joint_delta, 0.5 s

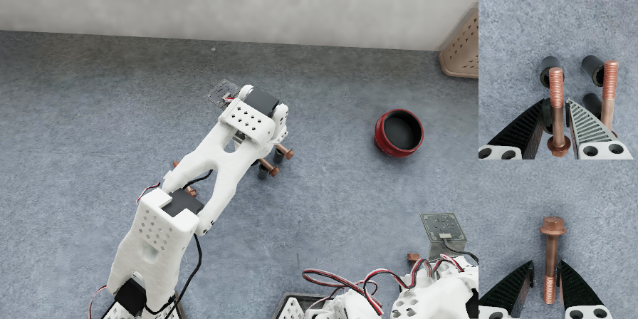R joints 72 -20 56 40 -14, 49 -284 17, 7 -25 -97, -1 -97 25, 10. L joints 31 42 -45 87 -6, 238 -42 50, 10 -6 -99, 73 -67 11, 10. Camera 42 -2 451, 41 -1 -91, 3 -100 2

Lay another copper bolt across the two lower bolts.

R495482468559493490 L496442557492498509
